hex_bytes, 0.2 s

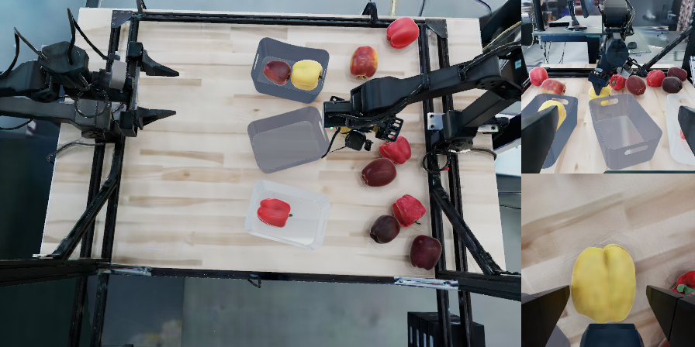R 253 894 336, 10 97 23, 93 -1 -36, 80. L -186 678 318, 99 17 -2, -3 0 -100, 80. Camera 959, 0 98 21, 100 0 0

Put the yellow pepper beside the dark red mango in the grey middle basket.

7FF7FE847800800800000800800800800800800001
